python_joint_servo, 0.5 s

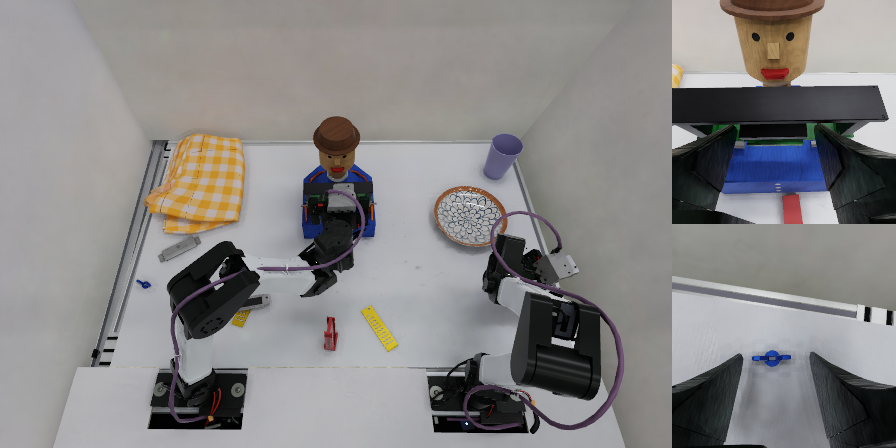R joints -13 80 25 4 52 45, 235 -483 36, 19 -85 -48, -98 -21 0, 67. L joints -53 112 60 55 -54 2, 407 -2 178, 100 3 3, 3 -100 0, 80. Camera -139 -17 935, 53 2 -85, 1 -100 -2
right.servo_j([-0.233, 1.390, 0.440, 0.069, 0.911, 0.786])
right.gripper.move(0.067)
left.servo_j([-0.927, 1.947, 1.039, 0.967, -0.950, 0.036])
left.gripper.move(0.080)

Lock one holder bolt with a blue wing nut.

right.servo_j([-0.244, 1.419, 0.437, 0.118, 0.881, 0.769])
right.gripper.move(0.068)
